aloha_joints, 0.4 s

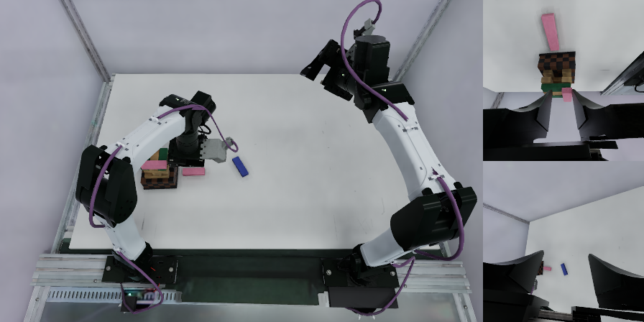R joints 12 89 91 -29 -6 34, 444 -175 327, 84 28 -46, 0 -85 -53, 92. L joints -27 100 83 -73 -8 63, 297 222 136, 5 13 -99, -100 1 -5, 43. Camera -157 15 945, 49 1 -87, 2 -100 -1
[-0.468, 1.748, 1.450, -1.269, -0.147, 1.105, 0.47, 0.216, 1.545, 1.590, -0.506, -0.096, 0.587, 1.00]

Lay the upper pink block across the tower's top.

[-0.525, 1.976, 1.533, -1.118, -0.026, 0.976, 0.53, 0.216, 1.545, 1.590, -0.506, -0.096, 0.587, 1.00]
